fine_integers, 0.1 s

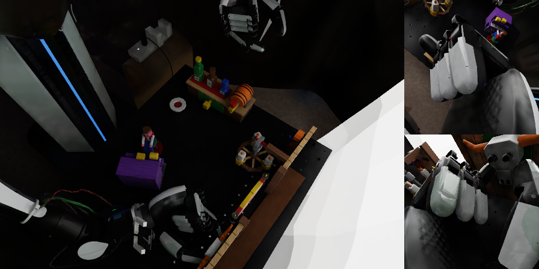R 605 -152 86, 94 -3 -33, -6 -100 -6, 25, tips 38 97 70, 40 47 74, 24 75 5, 40 72 -8, 55 71 -20. L 460 272 217, 84 -8 -54, -31 -89 -35, 39, tips 17 -104 82, 17 -40 84, 14 -73 18, 31 -74 7, 48 -74 -3. Camera 628 -214 665, -28 38 -88, 80 59 0
60505,-15228,8572,-25497,1253,-18065,2533,3825,9725,6975,3957,4676,7437,2410,7472,543,3991,7212,-776,5521,7050,-1956,46014,27233,21684,-25375,6755,-14127,3852,1679,-10441,8178,1725,-3956,8365,1429,-7321,1783,3090,-7353,743,4777,-7364,-282

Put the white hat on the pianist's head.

59977,-15233,9190,-25515,1286,-18067,3230,3826,9718,6973,3956,4725,7420,2409,7472,542,3991,7212,-776,5518,7050,-1959,46014,27228,21684,-25373,6760,-14137,4340,1688,-10359,8169,1731,-4042,8343,1422,-7321,1770,3088,-7353,739,4775,-7364,-285
